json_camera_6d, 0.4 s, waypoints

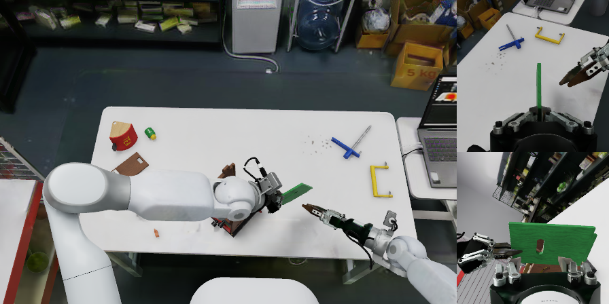R 239 164 1163, -83 -38 41, 41 9 91, 62. L 162 133 1153, 50 9 86, 43 84 -34, 6. Camera 1338, -2 -46 -89
{"right": {"position": [0.239, 0.164, 1.163], "rotation": [0.386, -0.919, -0.079, 0.407, 0.093, 0.909], "gripper": 0.062}, "left": {"position": [0.162, 0.133, 1.153], "rotation": [0.751, -0.540, -0.381, 0.432, 0.837, -0.335], "gripper": 0.006}}

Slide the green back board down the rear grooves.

{"right": {"position": [0.239, 0.164, 1.163], "rotation": [0.386, -0.919, -0.077, 0.408, 0.095, 0.908], "gripper": 0.063}, "left": {"position": [0.113, 0.029, 1.052], "rotation": [0.903, -0.136, -0.407, -0.010, 0.942, -0.337], "gripper": 0.000}}
